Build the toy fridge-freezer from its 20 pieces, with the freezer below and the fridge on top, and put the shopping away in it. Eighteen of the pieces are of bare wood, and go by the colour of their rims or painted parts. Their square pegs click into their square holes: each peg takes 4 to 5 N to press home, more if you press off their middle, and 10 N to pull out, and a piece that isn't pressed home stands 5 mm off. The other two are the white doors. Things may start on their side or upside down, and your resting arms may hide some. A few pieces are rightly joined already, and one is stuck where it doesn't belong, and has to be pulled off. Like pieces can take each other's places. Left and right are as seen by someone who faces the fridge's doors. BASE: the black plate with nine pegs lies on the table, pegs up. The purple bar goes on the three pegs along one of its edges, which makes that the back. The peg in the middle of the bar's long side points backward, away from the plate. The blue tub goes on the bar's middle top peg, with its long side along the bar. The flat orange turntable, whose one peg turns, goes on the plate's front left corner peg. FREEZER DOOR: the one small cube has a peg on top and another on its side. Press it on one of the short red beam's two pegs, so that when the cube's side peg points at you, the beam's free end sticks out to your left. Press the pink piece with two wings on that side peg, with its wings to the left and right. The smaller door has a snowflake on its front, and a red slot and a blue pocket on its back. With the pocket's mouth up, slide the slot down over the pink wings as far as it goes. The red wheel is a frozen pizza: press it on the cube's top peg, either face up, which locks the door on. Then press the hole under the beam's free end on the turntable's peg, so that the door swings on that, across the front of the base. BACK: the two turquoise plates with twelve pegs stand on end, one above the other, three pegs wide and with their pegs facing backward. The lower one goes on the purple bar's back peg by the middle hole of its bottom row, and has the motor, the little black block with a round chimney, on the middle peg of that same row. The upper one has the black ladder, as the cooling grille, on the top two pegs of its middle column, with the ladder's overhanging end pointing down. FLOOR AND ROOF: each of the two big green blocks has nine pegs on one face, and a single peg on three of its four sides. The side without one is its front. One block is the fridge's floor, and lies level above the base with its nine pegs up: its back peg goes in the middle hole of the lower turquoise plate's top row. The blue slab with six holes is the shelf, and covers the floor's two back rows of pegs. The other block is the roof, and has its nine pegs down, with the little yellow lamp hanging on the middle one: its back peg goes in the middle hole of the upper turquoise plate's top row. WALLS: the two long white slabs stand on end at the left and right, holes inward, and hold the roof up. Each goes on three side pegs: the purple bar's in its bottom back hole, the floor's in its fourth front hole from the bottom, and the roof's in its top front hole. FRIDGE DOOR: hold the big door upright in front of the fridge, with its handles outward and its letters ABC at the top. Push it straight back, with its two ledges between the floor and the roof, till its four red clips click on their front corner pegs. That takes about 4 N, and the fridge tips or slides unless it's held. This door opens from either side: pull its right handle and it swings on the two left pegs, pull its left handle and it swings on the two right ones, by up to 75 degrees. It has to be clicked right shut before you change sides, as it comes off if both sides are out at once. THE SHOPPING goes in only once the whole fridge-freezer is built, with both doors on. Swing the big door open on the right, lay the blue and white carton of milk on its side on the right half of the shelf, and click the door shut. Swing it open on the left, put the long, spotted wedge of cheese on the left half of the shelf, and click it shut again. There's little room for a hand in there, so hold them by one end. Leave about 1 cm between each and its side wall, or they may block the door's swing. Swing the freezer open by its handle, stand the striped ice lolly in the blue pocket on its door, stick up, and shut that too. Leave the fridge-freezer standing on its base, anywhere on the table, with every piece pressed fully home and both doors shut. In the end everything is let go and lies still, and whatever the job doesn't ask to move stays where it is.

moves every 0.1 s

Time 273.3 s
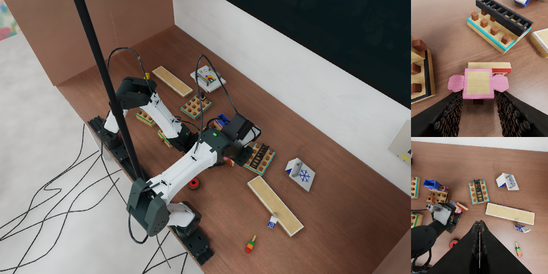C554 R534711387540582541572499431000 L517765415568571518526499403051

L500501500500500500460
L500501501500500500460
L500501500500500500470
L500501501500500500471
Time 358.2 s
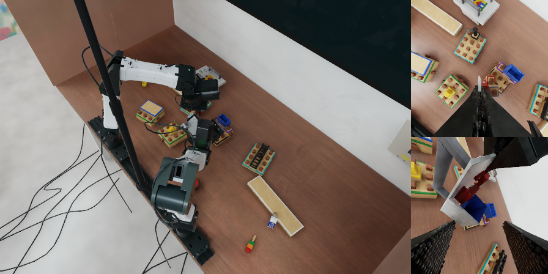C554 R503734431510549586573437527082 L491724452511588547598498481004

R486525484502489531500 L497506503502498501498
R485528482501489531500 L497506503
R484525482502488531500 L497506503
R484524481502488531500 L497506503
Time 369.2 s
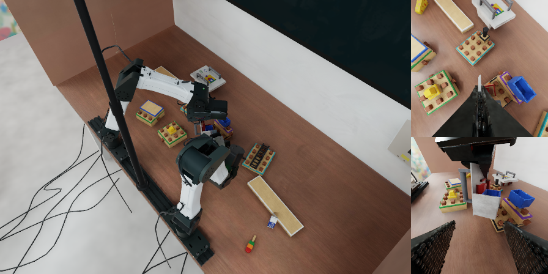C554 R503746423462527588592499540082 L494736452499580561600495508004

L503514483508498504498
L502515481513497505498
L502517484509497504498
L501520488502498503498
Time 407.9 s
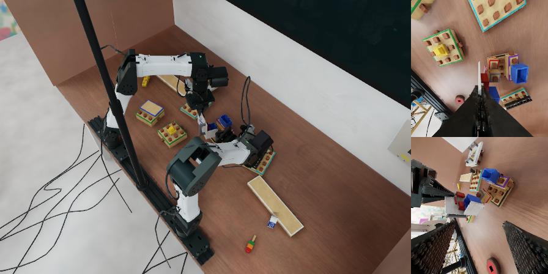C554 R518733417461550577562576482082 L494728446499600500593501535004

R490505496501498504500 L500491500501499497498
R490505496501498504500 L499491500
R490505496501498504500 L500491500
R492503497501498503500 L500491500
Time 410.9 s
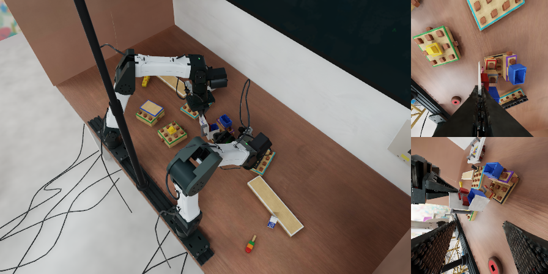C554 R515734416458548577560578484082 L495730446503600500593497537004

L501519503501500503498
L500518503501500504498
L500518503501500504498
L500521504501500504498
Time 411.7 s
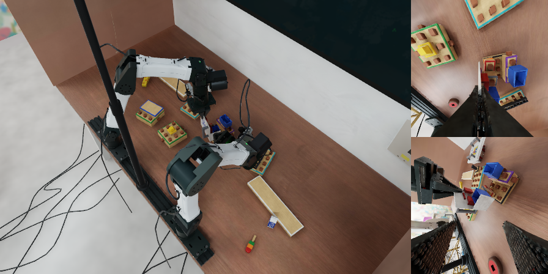C554 R515734416458548577560578484082 L497734447505600501593495537004

L500516504501500504498
L499515504501500504498
L499514504501500504498
L499514504501500504498
L499514504501500504498
L499514504501500504498
L499514504501500504498
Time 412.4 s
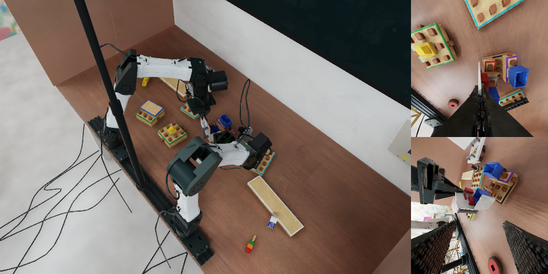C554 R515734416458548577560578484082 L497735447505600501593495537004

L499513503501500503498
L499509503
L499504501
hold
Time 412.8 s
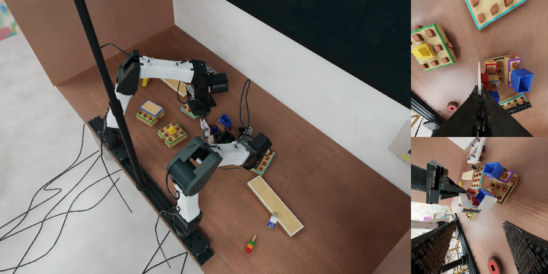C554 R515734416458548577560578484082 L497737447503600501593497538004

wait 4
L499502498501498502498
L499502496501496502498
L500503496501496501498
L502502498
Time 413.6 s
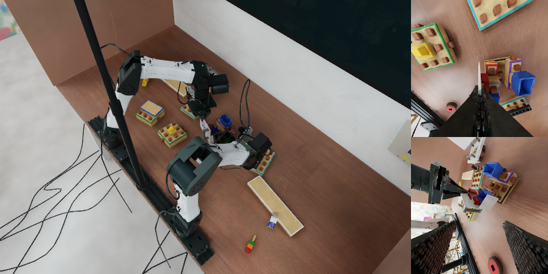C554 R515734416458548577560578484082 L497738447502600501591498540004

L501502498
L500503498
L500503498
L500503497
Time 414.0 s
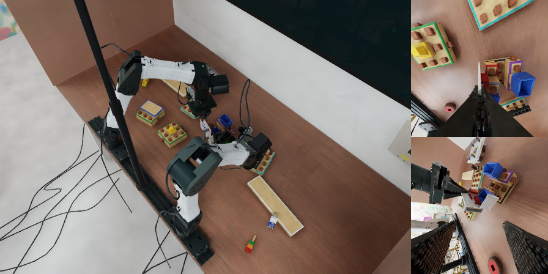C554 R515734416458548577560578484082 L497739448502600502591498541004

L500502497
L500503497
L500503497
L500503497
L500503498
L500503499
L500503498
L500503498
L500503497500500501498
L501503496499500501498
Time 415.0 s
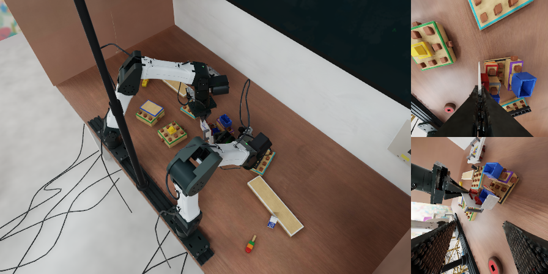C554 R515734416458548577560578484082 L497739447502600502591498541004

L500503498
L500503500501500501498
L500501499
L501500498
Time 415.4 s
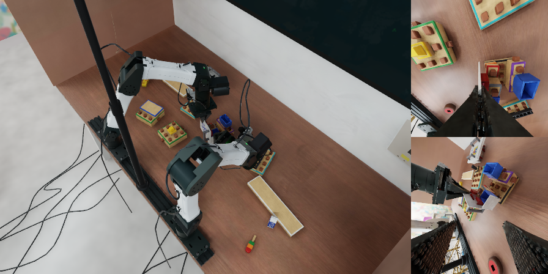C554 R515734416458548577560578484082 L497740447501600501591499542004

hold
hold
hold
hold
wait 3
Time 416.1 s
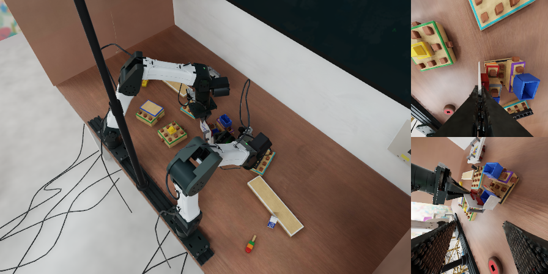C554 R515734416458548577560578484082 L497741447501600503591498542004

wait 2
L498509500499500501498
L497517500
L495521501499500503498
L494518501499500503498
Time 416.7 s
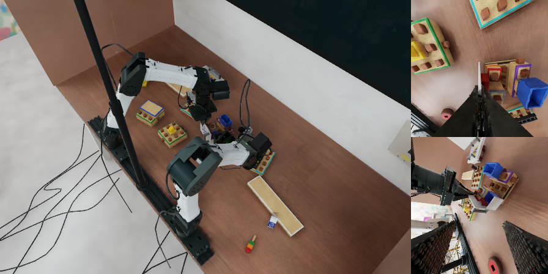C554 R515734416458548577560578484082 L497745447500600503591499542004

L494512500499500503498
L492513500499500504498
L493513500499500505498
L493513500499500505498
L493513500499500504498
L493513500499500504498
L497506499499500502498
L500500498498500499498
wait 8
L499494500499500500522
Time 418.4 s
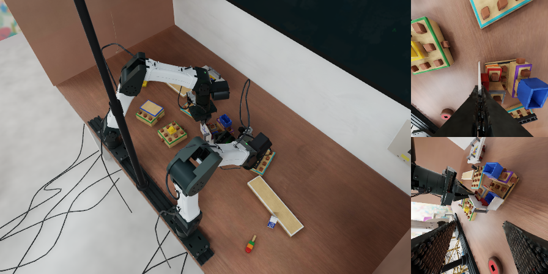C554 R515734416458548577560578484082 L497745447500600503591498542007

L499488501499500500522
L499488501499500499514
L502488501
L504489501
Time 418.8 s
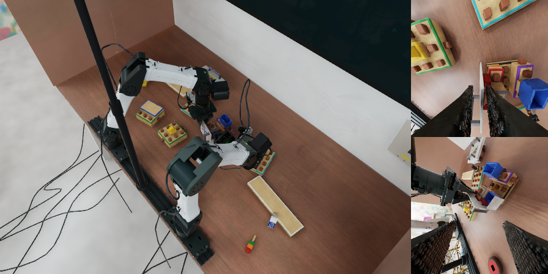C554 R515734416458548577560578484082 L496745447499600502591500542024

L504489501
L504488501
L504488501
L504489501
L504488500
L504489500
L504489501
L504489501
L504489501
L504488501
L504489501
L503489500
L503490500
L503490500
L503490500
L502490500
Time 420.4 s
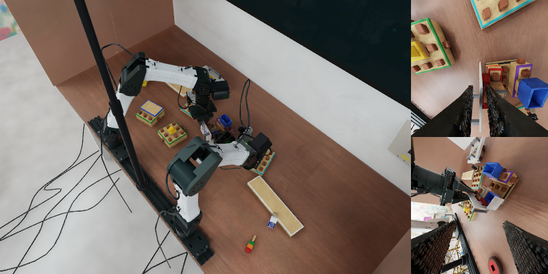C554 R515734416458548577560578484082 L497745447500600503591499542024

L503490500
L503491500
L502491500
L502492500
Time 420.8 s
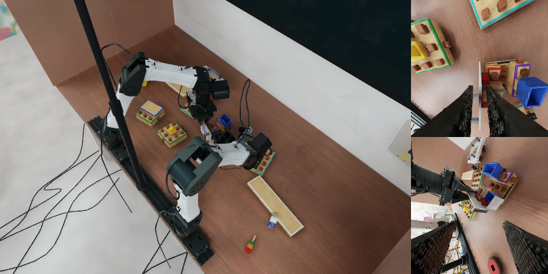C554 R515734416458548577560578484082 L497744447500600503591499542024

L501493500
L501492500
R492502493495504496500 L501483498
R485505485489508493500 L501473497
R481507480484511490500 L502466499500502497500
R485508479482514487500 L502464501501503496500
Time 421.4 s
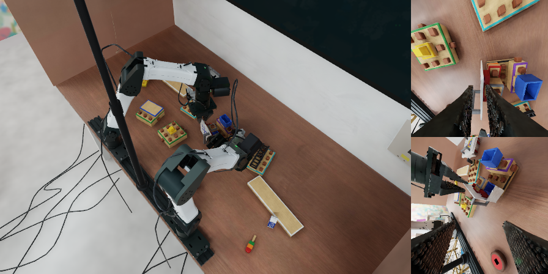C554 R509736412464557574563573474082 L496739447498600502591501542024

R487514477480516488495 L493469505504509496500
R488518475478518488495 L484472510507515496500
R489519474478519488495 L478474514509521496500
R491519474478519488500 L475479515511524497500
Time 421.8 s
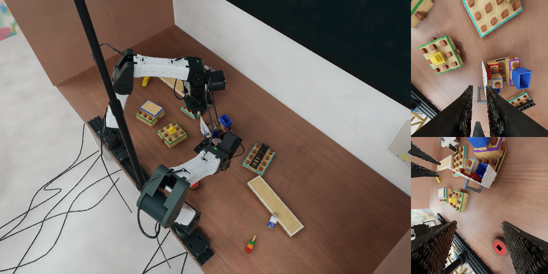C554 R500740404478574564567559455076 L492731448502600508595496529024

R493518473478520487500 L475482517512525498500
R494518473478521487500 L476483519512525498500
R495517472479522486500 L476483520513525499500
R496516472480523485500 L476483519513526499500
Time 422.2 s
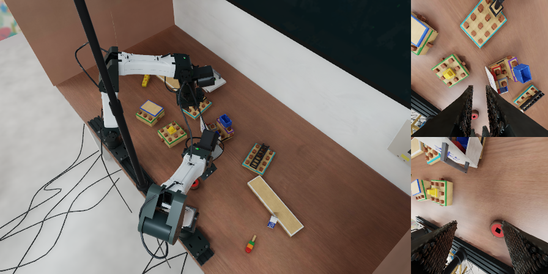C554 R491745396492588546566540436076 L485727452508598517599491506024

R497513474481523484495 L476484519513526499500
R498510478482523484495 L476484519513526499500
R498510479484524484500 L476484519513526499500
R497508482486524483500 L476485518513526500500
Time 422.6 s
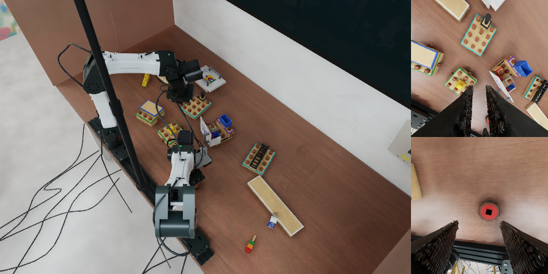C554 R484752385507597521561513422071 L478722457517595525597487481024

R504511490492520485500 L476485518514526500500
R511516497496517487500 L476486517514526500500
R513510501500512490500 L476486516513526500500
R511505500501507492500 L476487515513526500500
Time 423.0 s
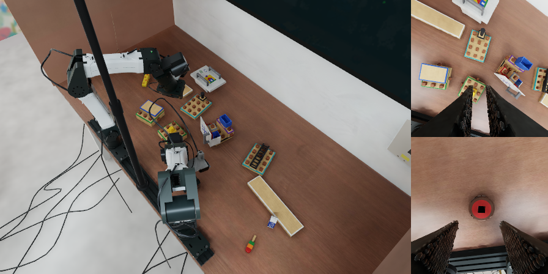C554 R484757383517598511550501414071 L471717461527591532590488458024

R510500501502504494500 L477487514513527501500
R509499502502503494500 L478488513513528501500
R508499501501502495500 L480489511511527501500
R508499501501502495500 L483492508510525501500
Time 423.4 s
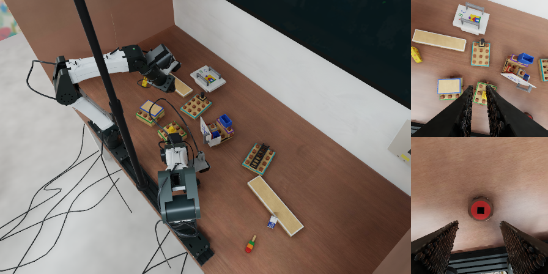C554 R484758383518598511549501413071 L464712467536586536579493439024

R508499501501502495500 L487494504508522501500
R508498501501501495500 L491495502506519501500
R508498501502501495500 L493496501505517500500
R508498502502501495500 L495496501505514500500
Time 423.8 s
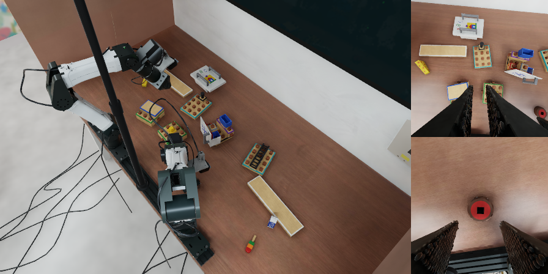C554 R484758383518598511549501413071 L460710469541584537570497428024

R508498502502501495500 L496496500504513500500
R508498502502501495500 L496496501504512499500
R508498502502501495500 L496495501504511499500
R508498502502501495500 L497496500503510498500
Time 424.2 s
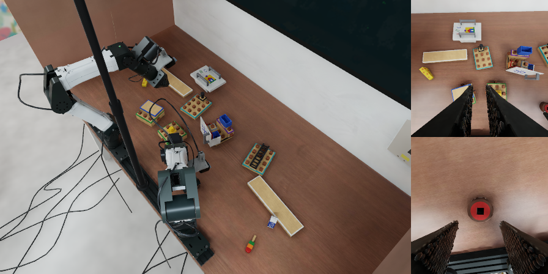C554 R485758383520597511549500413071 L459708471545582536562501422024

R506498501501501496500 L498498498502507499500
R504498501501501497500 L499501498501505499500
R502499501 L500502497500504499500
L500502498500503499500
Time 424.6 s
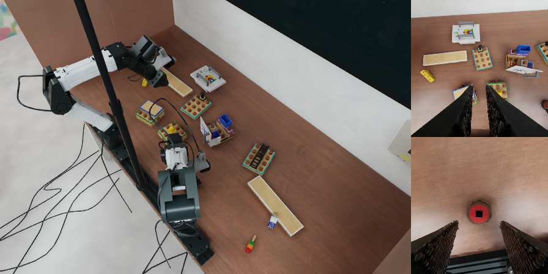C554 R486757383522597512548500412071 L458707470546581536560501420024

L500501498
L499501498
L499501498
L499501498
L499502498
L499502498
hold
